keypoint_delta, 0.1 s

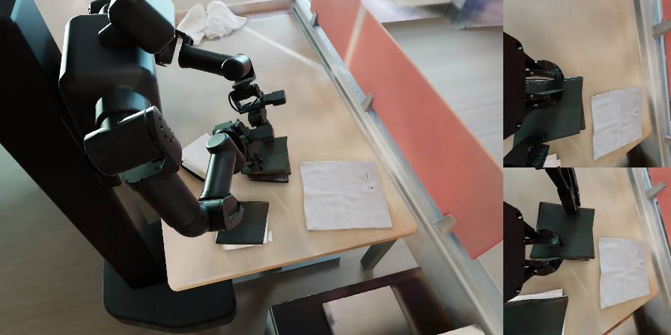R 34 1034 763, 42 90 10, 2 10 -99, 28. L 79 1041 903, 41 91 -9, -7 -7 -100, 28. Camera 1122, 0 81 59, 100 0 0

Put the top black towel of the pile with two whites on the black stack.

R499502500500500501500499492 L503498504504499497504498507
